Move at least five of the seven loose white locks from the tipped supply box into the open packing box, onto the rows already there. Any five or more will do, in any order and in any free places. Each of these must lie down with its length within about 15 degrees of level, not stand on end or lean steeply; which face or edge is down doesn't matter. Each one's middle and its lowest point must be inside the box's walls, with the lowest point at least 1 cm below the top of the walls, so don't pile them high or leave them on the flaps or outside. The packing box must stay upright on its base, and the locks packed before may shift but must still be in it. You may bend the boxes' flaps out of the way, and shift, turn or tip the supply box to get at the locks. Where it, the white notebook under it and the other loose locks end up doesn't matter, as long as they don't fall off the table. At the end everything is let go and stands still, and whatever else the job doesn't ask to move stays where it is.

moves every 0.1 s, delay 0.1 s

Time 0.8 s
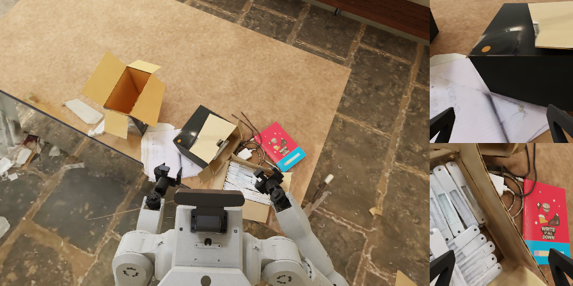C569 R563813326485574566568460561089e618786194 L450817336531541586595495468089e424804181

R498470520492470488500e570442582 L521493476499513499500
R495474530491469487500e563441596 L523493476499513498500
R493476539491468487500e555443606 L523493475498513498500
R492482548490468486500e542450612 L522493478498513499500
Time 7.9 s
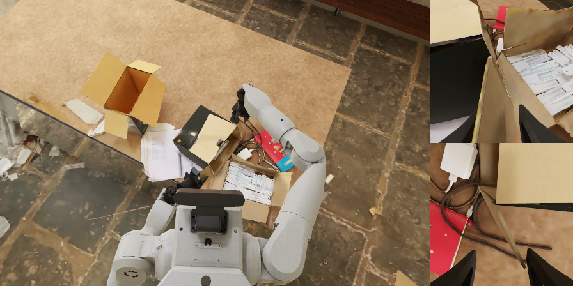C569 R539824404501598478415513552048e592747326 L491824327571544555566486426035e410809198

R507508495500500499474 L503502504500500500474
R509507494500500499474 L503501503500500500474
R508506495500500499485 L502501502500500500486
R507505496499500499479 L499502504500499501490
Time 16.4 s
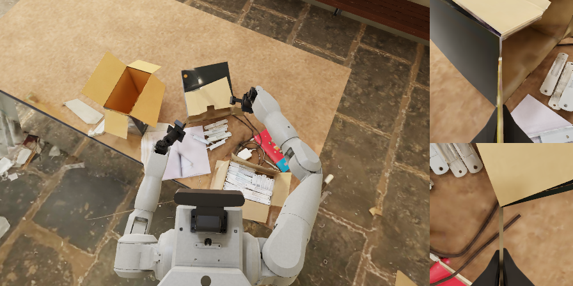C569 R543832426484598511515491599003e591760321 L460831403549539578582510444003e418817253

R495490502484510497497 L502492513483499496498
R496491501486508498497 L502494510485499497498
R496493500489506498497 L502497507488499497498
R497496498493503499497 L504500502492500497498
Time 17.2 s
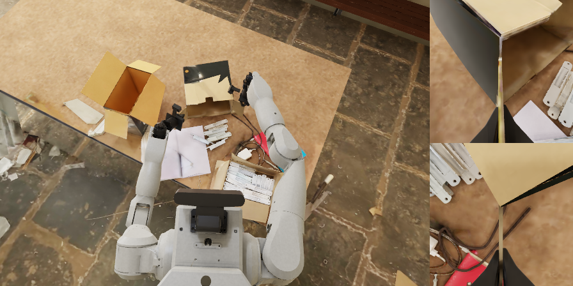C569 R541826429487599489534515593003e569753331 L458824413546556569585494448003e420814269

R500499495492503499497 L503503500492501498498
R500499495492502499497 L504502500492501498498
R500500494493501499497 L503504498493501498498
R500501492495501499538 L504506495495501497538
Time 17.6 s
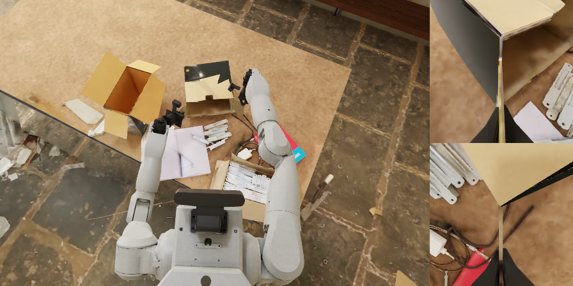C569 R541825430487598484538520590003e559750333 L458822415545561566586491450003e421813274

R499502492497500499538e504502499 L504506494496501497538
R503502493497499500528 L504507493497501498529e495500498
R505500495497499500508 L504506493497502499509e494500498
R502497496 L503507493497502500500
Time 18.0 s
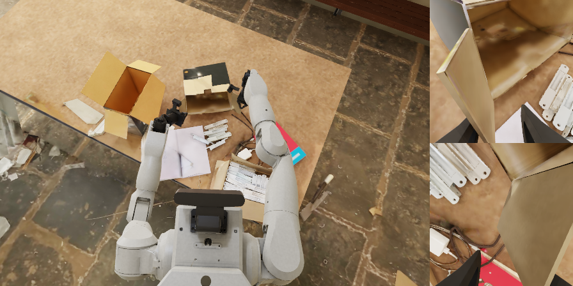C569 R541827428488598482538522590039e557751333 L460822415547561564585487450039e421812275

R499497497e504498500 L501506495
R499497497 L501506494
R498493498e503499500 L501506494
R500492499e505500500 L501506494
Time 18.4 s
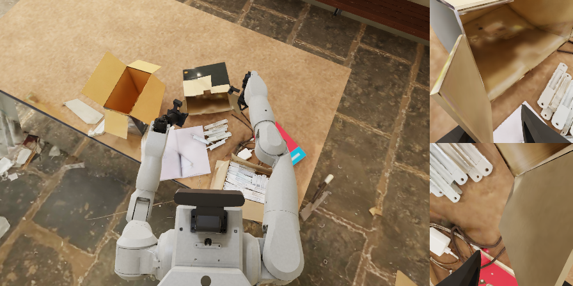C569 R541828427488597480538523590039e556751333 L460823415547561564585488449039e420812275

R501496497 L502506494
R502497497 L502506494
R501498496 L502506494
R501498496 L501504496
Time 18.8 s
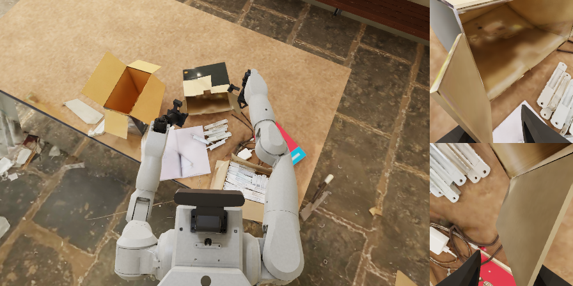C569 R541826429489598482538521590039e556750334 L460823415547562563585487449039e420812275

R501498496 L500503498
R501498496 L500502498
R500498496
R500497496
R500498496
R501498496
R501497496e505500500
R500498496
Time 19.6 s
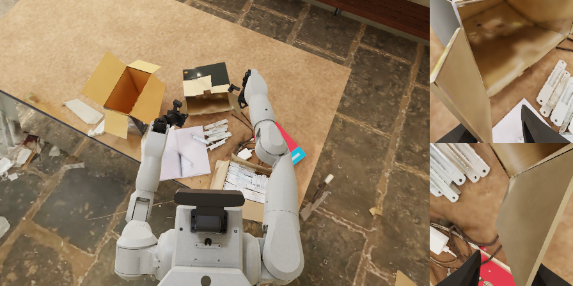C569 R541827429489598481538522590039e556750334 L460824414547562562585487449039e420812275

R501496497
R500496497
R500497497
R509476498498505501500 L493487490
R518455499498509501500e556483500 L486473480
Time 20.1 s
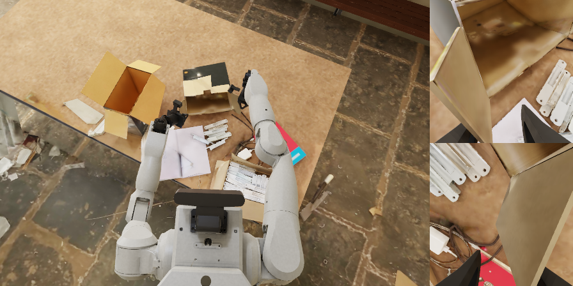C569 R541827428489598481539522590039e559750333 L460824413547563562585487449039e418812274

R518458490499504502500e571486495 L484469475501500500506
R518465485502497502500e570488491 L482474475501499500506
R512481483501495502500e552494491 L484485480e441482487
R497497473500490503500e542501488 L484490473501503502500e448484480
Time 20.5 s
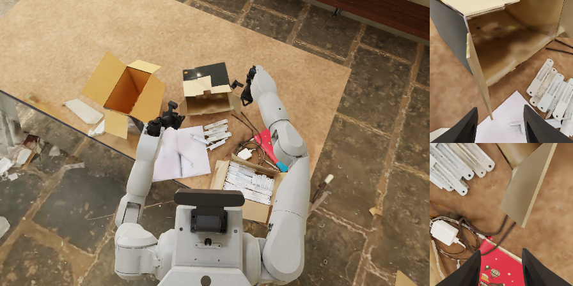C569 R544815426486598483540521589039e576747332 L456814406549561562584485449044e407810270

R488509467501486503500 L484493467503505503500e455486473
R486511468500487503500 L488498472503504502500
R488513469500487503500 L491503472502504501500
R487512470501486503500 L496503469503506500500e470488472
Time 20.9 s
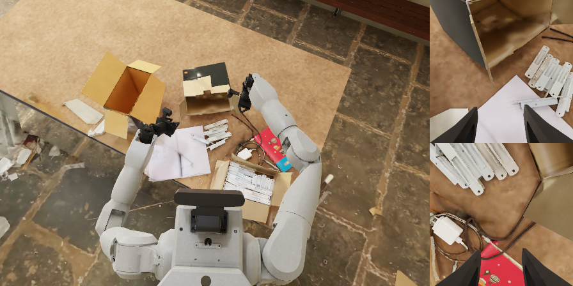C569 R538818416486598485524518595039e588749327 L449811395550561562582489444044e390805261

R489510472500487502500 L497502469503506500500e468485473
R485510472500487502500 L489504470502505502500
R481510472501487503500 L489502471503504502500
R479512470501486503500 L493502470503505501500
